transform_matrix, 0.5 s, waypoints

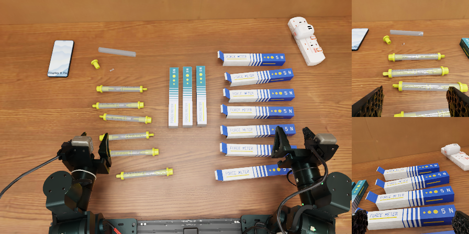R 240 -278 170, 98 1 -19, -1 -99 -14, 77. L 245 248 154, 95 -8 -29, -8 -100 1, 57. Camera 68 26 801, 34 0 -94, -3 -100 -1
right matrix: 0.192 -0.014 0.981 0.240 -0.136 -0.991 0.012 -0.278 0.972 -0.136 -0.192 0.170; gripper: 0.077
left matrix: 0.294 -0.082 0.952 0.245 -0.015 -0.997 -0.081 0.248 0.956 0.009 -0.294 0.154; gripper: 0.057

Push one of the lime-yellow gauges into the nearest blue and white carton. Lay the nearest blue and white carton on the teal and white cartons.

right matrix: 0.363 0.383 0.849 0.226 0.062 -0.919 0.389 -0.261 0.930 -0.089 -0.358 0.187; gripper: 0.067
left matrix: 0.444 -0.400 0.802 0.256 -0.202 -0.917 -0.345 0.215 0.873 -0.009 -0.488 0.169; gripper: 0.049
